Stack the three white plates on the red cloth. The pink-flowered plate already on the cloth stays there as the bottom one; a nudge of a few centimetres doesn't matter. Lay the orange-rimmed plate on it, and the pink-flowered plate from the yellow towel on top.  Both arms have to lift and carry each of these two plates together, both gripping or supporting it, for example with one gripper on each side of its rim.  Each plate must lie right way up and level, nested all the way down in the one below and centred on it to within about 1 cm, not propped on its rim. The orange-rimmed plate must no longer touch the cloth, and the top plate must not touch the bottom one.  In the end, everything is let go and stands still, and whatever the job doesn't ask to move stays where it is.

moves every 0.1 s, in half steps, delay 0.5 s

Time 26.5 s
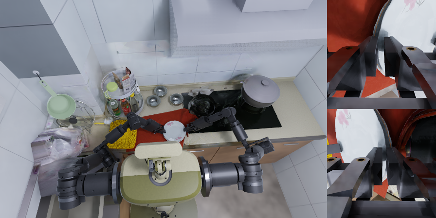C558 R540817398434575501575566499005e634772340 L500817395555583509581444514008e404771342

R504504500 L496502500
hold
hold
hold
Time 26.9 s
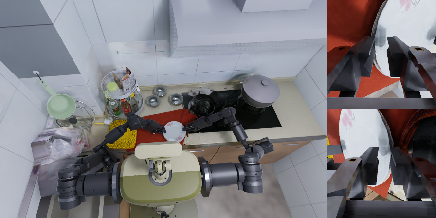C558 R540816398433574501574567499016e634772340 L500817394556582509581443514016e404771343

R512490501 L492490499
R520480500 L482478497
R534468501 L470466496
R544462499 L460458495
R550462500 L456456493
R554462500 L452458492
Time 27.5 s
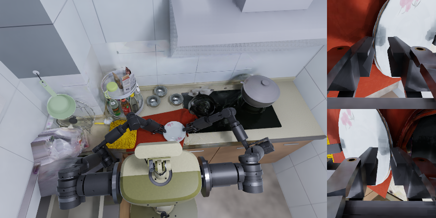C558 R540817398433574501574567499017e635771340 L500816394556582509581443513018e403771343

R544470499 L462470495
R532480498 L470478496
R516490499 L484488499
R504498500 L496498502
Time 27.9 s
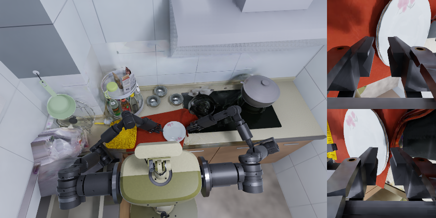C558 R548810398433574501574567499017e640768339 L493809393556582509581443513018e398770343

hold
hold
hold
hold
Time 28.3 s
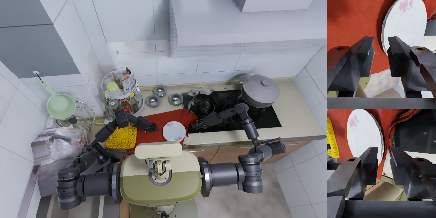C558 R556804398433574502574567499017e645764339 L486803392556582509581443513018e394769344

hold
hold
hold
hold
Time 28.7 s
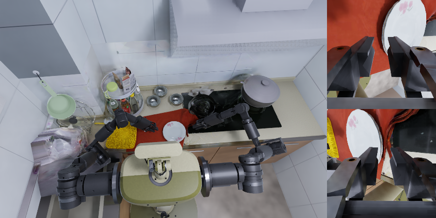C558 R557804398433574502574567499017e646764338 L486803392556582509581443513018e393768344

hold
hold
hold
hold
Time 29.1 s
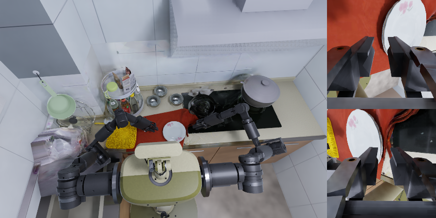C558 R557804398433574502574567499017e646764338 L486803392556582509581443513018e393768344

done
